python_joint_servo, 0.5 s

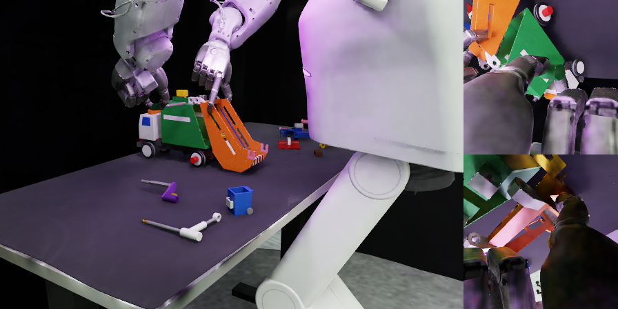R joints 125 -1 -66 75 -91 -39 39, 447 0 169, 8 0 -100, 7 -100 1, 82, tips -50 -49 202, -52 -147 200, -18 -75 99, 1 -78 91, 19 -87 80. L joints 129 -44 -63 96 -43 -5 -1, 492 171 180, -9 -50 -86, 98 10 -16, 13, tips -40 85 193, -39 107 194, -17 75 101, 3 76 93, 21 82 84. Camera -227 922 338, 54 -80 -26, -83 -56 0
right.servo_j([2.184, -0.011, -1.147, 1.307, -1.583, -0.680, 0.679])
right.gripper.move(0.082)
right.move_thumb(-0.050, -0.049, 0.202)
right.move_index(-0.052, -0.147, 0.200)
right.move_middle(-0.018, -0.075, 0.099)
right.move_ring(0.001, -0.078, 0.091)
right.move_little(0.019, -0.087, 0.080)
left.servo_j([2.254, -0.769, -1.095, 1.673, -0.758, -0.088, -0.018])
left.gripper.move(0.013)
left.move_thumb(-0.040, 0.085, 0.193)
left.move_index(-0.039, 0.107, 0.194)
left.move_middle(-0.017, 0.075, 0.101)
left.move_ring(0.003, 0.076, 0.093)
left.move_little(0.021, 0.082, 0.084)

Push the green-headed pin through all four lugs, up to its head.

right.servo_j([2.175, -0.050, -1.100, 1.320, -1.637, -0.644, 0.673])
right.gripper.move(0.040)
right.move_thumb(-0.050, -0.048, 0.202)
left.gripper.move(0.000)
left.move_index(-0.039, 0.106, 0.194)
